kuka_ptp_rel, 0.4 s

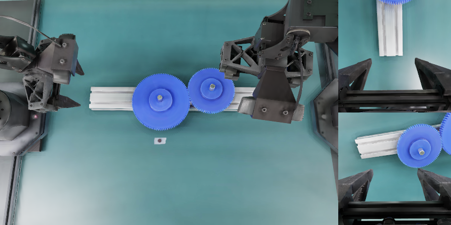R joints -9 -6 18 0 78 -91, 50 -154 181, 1 1 -100, 14 99 1, 73. L joints 22 -33 55 -13 49 30, 52 235 128, -3 -38 -93, -100 2 2, 73. Camera -140 -4 682, 23 4 -97, 0 -100 -4

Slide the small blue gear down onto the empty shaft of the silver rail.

R: PTP_REL {A1 -0.02, A2 -2.08, A3 1.14, A4 0.00, A5 0.94, A6 -0.02}
R: GRIP(73.8)
L: PTP_REL {A1 -0.01, A2 0.02, A3 -0.07, A4 0.01, A5 0.05, A6 -0.01}
L: GRIP(73.8)
